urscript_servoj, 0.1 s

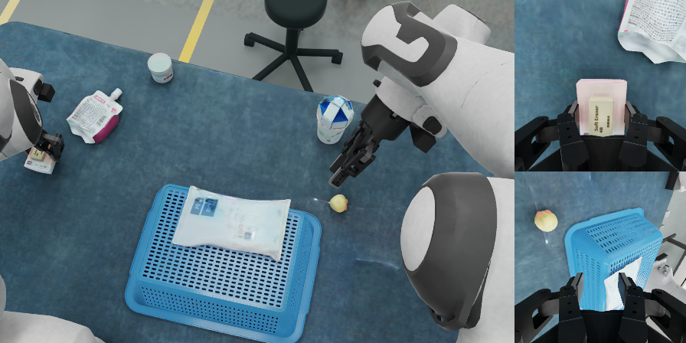R joints -12 20 16 -117 22 100 45, 436 -121 170, -56 40 -73, -80 -4 60, 41. L joints 8 18 19 -146 -17 163 -3, 392 482 40, 1 2 -100, 2 -100 -2, 48. Camera 18 -76 1033, 40 10 -91, 24 -97 0
servoj([-0.2032, 0.3497, 0.2763, -2.0416, 0.3768, 1.7536, 0.7808]) # right
rq_move(132) # right
servoj([0.1466, 0.3102, 0.3285, -2.5415, -0.2980, 2.8414, -0.0602]) # left
rq_move(110) # left

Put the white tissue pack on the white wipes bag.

servoj([-0.1971, 0.3169, 0.2887, -2.0853, 0.3462, 1.8217, 0.6884]) # right
rq_move(131) # right
servoj([0.0681, 0.1326, 0.4382, -2.5830, -0.1283, 2.6999, -0.2096]) # left
rq_move(230) # left
